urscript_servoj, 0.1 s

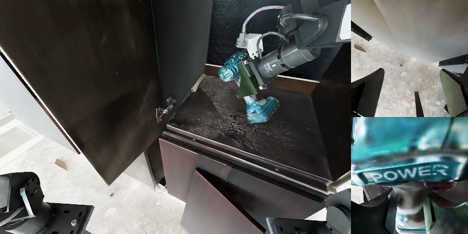R joints 9 83 61 -27 -23 -28, 354 -200 135, 52 48 -71, 71 -71 4, 36. L joints 16 58 74 -51 13 10, 271 354 299, 83 1 -56, 0 -100 -2, 87. Camera -79 -20 400, 75 8 -66, 7 -100 -4
servoj([0.1628, 1.4563, 1.0611, -0.4781, -0.4003, -0.4912]) # right
rq_move(150) # right
servoj([0.2755, 1.0049, 1.2956, -0.8985, 0.2222, 0.1717]) # left
rq_move(0) # left

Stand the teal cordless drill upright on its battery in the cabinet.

servoj([0.1544, 1.4019, 0.9565, -0.1906, -0.4833, -0.4188]) # right
rq_move(255) # right
